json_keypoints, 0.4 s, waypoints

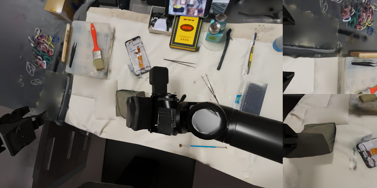R 250 -61 114, -4 52 -85, -4 -85 -52, 9. L 243 353 141, 45 -7 -89, -16 -99 0, 83. Camera 303 -205 721, 1 23 -97, 0 -97 -23
{"right": {"points": [254.5, -123.2, 216.8, 250.2, -48.4, 122.0, 248.9, -73.1, 107.0]}, "left": {"points": [189.8, 361.7, 247.6, 235.1, 302.0, 140.7, 251.7, 403.5, 140.5]}}

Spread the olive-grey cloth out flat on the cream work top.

{"right": {"points": [253.8, -174.6, 170.8, 250.3, -91.3, 83.9, 249.7, -106.8, 71.4]}, "left": {"points": [189.9, 361.6, 247.6, 235.2, 302.1, 140.6, 251.7, 403.4, 140.5]}}
